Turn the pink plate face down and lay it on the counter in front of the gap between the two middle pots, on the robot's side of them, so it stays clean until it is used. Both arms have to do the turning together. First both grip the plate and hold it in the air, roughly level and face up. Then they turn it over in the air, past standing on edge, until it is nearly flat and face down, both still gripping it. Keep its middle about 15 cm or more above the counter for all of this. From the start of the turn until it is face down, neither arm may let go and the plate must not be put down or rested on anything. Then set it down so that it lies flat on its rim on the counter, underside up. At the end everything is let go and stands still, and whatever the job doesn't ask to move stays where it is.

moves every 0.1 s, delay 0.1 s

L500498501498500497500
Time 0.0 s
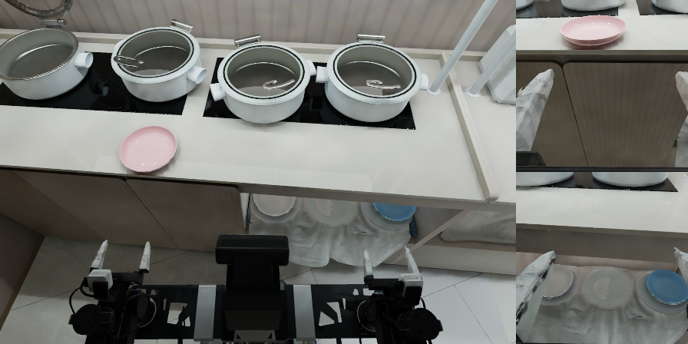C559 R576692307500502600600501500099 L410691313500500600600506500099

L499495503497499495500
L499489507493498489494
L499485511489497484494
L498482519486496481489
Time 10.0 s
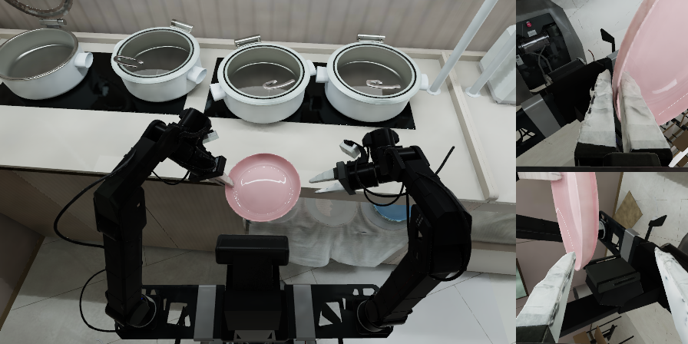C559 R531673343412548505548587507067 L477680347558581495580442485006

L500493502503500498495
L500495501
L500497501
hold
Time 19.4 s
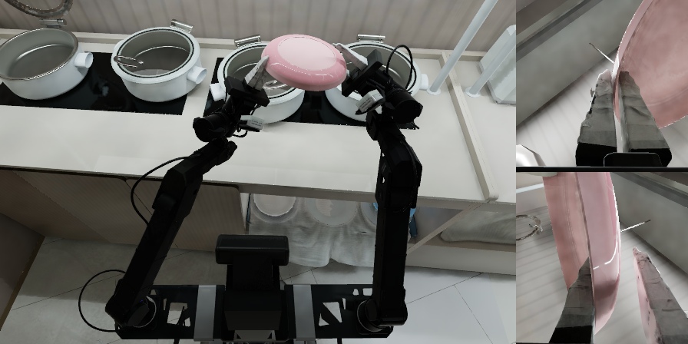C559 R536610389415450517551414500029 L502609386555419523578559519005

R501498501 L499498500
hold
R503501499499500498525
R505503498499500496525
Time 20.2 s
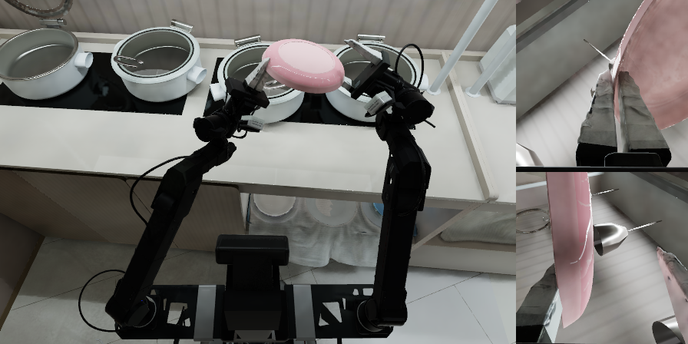C559 R540612388410462519539408502073 L502612387557422526576562518005

R528502487495507486511 L445502515493487512496
R529498485496509489506 L433509521491484515496
R519502482492508495507 L432520521490484515496
R513506484488508501500 L435524517491485515496
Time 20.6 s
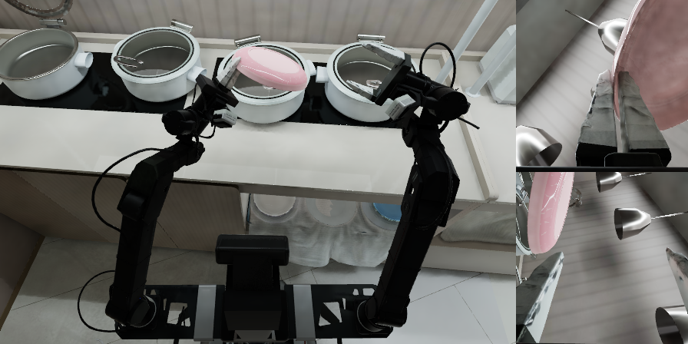C559 R550613382407479530523403504087 L483618396565438544560577521005

R509510484486509507500 L440533515491486514496
R507511483486510511500 L443540516491487514496
R505513482487510512500 L447546516491488513496
R505512482487509512500 L450550516492488512496
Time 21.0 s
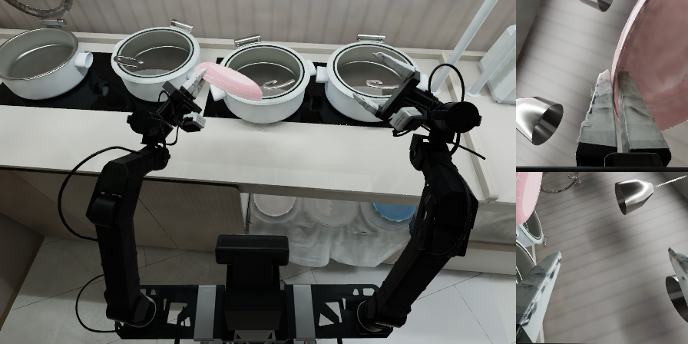C559 R553616376415475546535408516090 L461633404567458562538590520005

R504512481487509513500 L454553515493489511496
R504512481488509513500 L455556515492490511496
R503512480488509512500 L457559515492490510496
R502512481487509512500 L459563515492490510496
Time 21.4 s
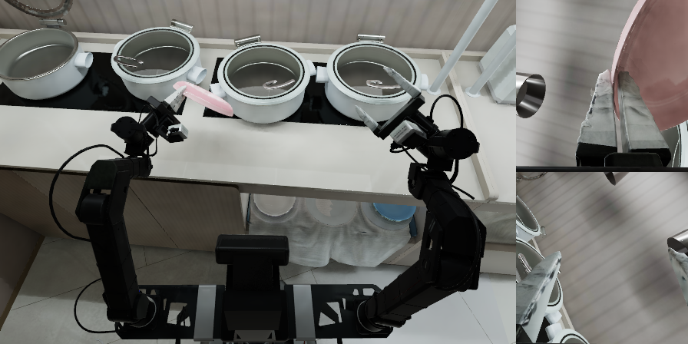C559 R556619370428468562555419522090 L444653410562475574520597516005

R501512480487508512505 L468558513494493508496
R501512480488508512505 L474551510495494506496
R501512481488508512500 L484537506497496503496
R501512481487508512500 L491525503498498501496
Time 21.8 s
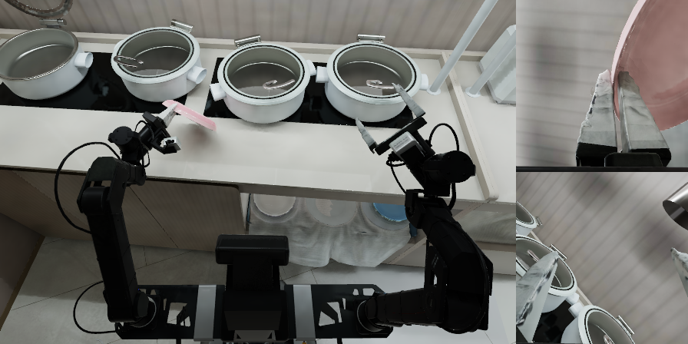C559 R558622364442467575570432524094 L433673414557486581509599510005

R501511480487508512500 L496513502
R501510480488508512500 L497508501
R501509482490507511500 L496509497497500502514
R500510484491506510500 L494512494495500504505
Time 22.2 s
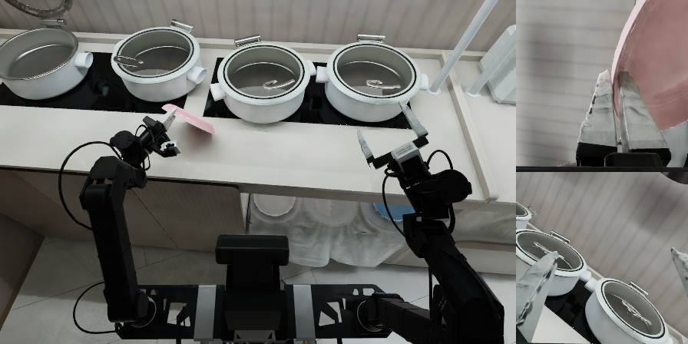C559 R560625357460472587584451523095 L431678415556487582508599510005

R499508488493503507500 L490514489492499505505
R497505492495501504500 L489511486491500505500
R498503497497501502500 L488512483490500507507
R497502499 L488514483490500508506
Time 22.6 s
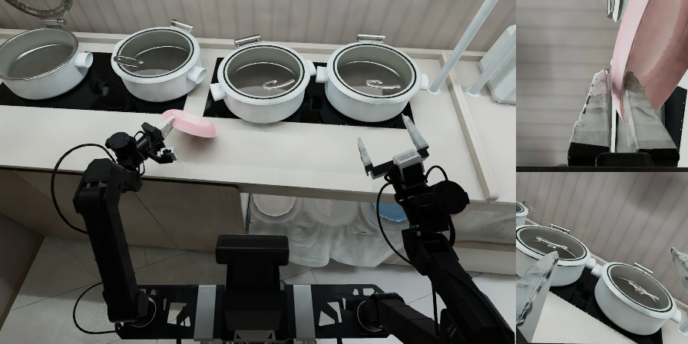C559 R560628352470476592591462520095 L428686411557502582500600498013

R498502499 L489518483488500508510
R498502500 L488520484488500508508
R498501500 L490523486487500508512
L491524488487500508508
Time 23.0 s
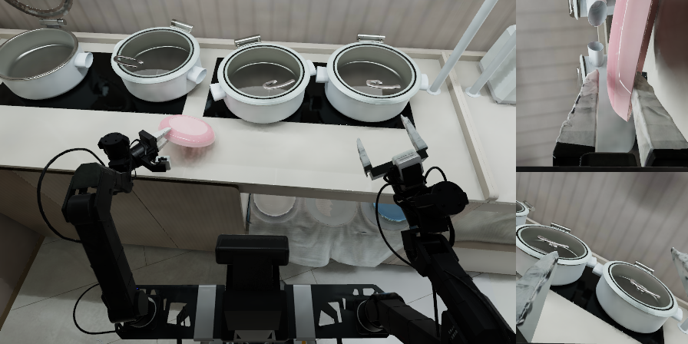C559 R560628352470476592591463520095 L423696405556523579487597481026

L493524491487500508512
L494523494488499508508
L496521496490500507511
L498520498491500506507
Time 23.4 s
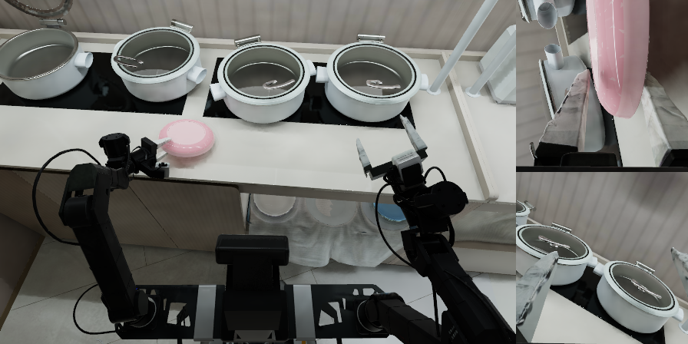C559 R560628352470477592591463520095 L421706401553543573476590465040

L499517500492500505508
L501516500493500504505
L501509501497500502500
L501503501
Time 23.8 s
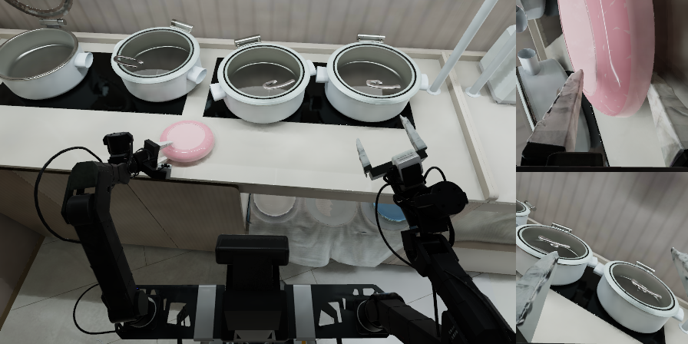C559 R560628352470477592591463520095 L420712400550553569470585457050

hold
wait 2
L499500498
L497500495
L494500491
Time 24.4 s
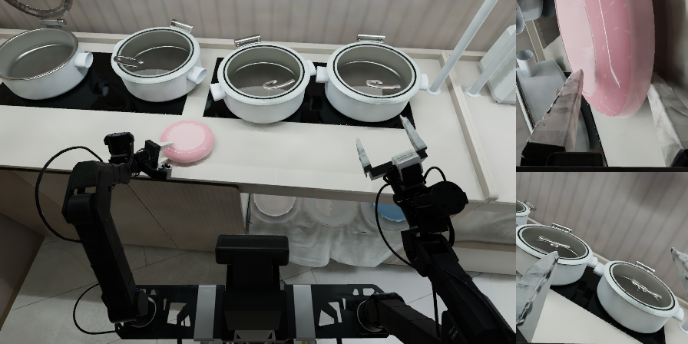C559 R560628352470477592591463520095 L420713400549553569470585456050

L491499489
L490499487
L490499487
L490497486
